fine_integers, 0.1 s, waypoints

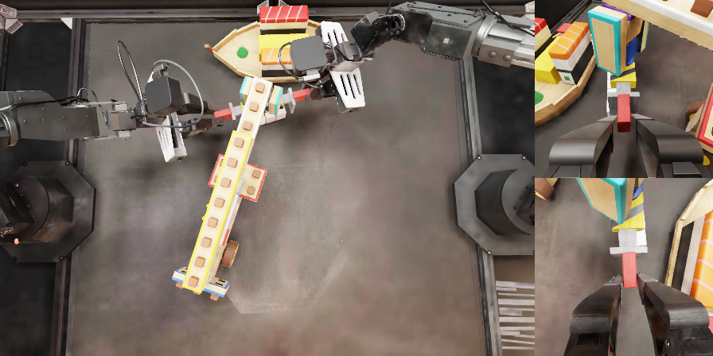R 210 -64 99, -11 49 -86, 97 25 1, 12. L 168 110 98, 19 -85 -49, -98 -22 0, 12. Camera -29 15 697, 13 0 -99, -1 -100 0
21044,-6402,9859,-16515,-21293,-4621,1156,16789,10970,9845,17808,-14231,10377,1151

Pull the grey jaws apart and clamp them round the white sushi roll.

22224,-6578,9781,-16259,-21455,-4396,476,17310,10998,9865,18272,-13852,10623,530
